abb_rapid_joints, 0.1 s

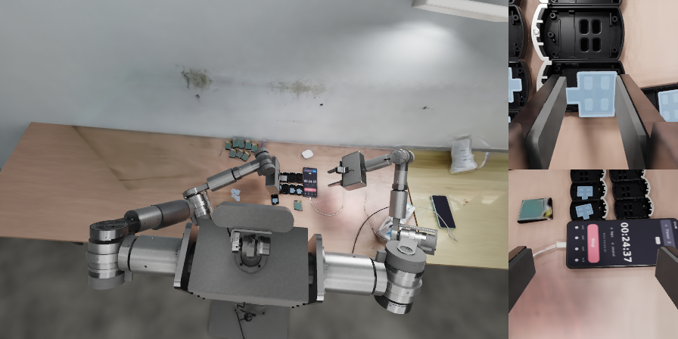R joints 136 -57 -99 -78 79 112 -67, 457 -321 148, 2 64 -77, 100 -4 -1, 62. L joints -124 -115 150 -69 -26 89 21, 445 -95 45, 0 -32 -95, -100 -2 1, 23. Camera -125 -10 1236, 48 3 -88, 9 -100 1
T_ROB_R: MoveAbsJ [136.5,-56.8,-99.3,-77.7,78.8,111.7,-66.7], vmax, fine, tool0;
T_ROB_R: g_MoveTo 61.7;
T_ROB_L: MoveAbsJ [-124.2,-114.6,150.0,-69.0,-26.1,88.6,21.1], vmax, fine, tool0;
T_ROB_L: g_MoveTo 23.3;

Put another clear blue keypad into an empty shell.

T_ROB_R: g_MoveTo 61.1;
T_ROB_L: MoveAbsJ [-129.8,-114.6,158.4,-60.9,-33.6,80.3,17.6], vmax, fine, tool0;
T_ROB_L: g_MoveTo 18.0;
